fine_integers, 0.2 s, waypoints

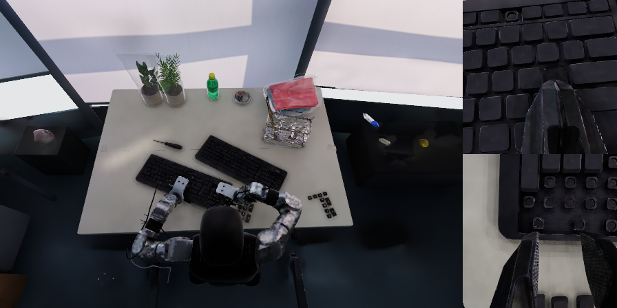R 235 -4 52, 17 51 -84, 94 -34 -2, 30. L 305 169 23, 68 -34 -66, -47 -88 -3, 0. Camera -108 -10 1129, 46 -2 -89, -2 -100 1
23454,-358,5153,-22460,-15603,-6367,2956,30528,16899,2302,26254,-6674,12087,0

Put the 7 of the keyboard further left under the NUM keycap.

28574,4453,4505,-22509,-15702,-6322,2968,28676,17346,-4,26839,-6590,10681,0
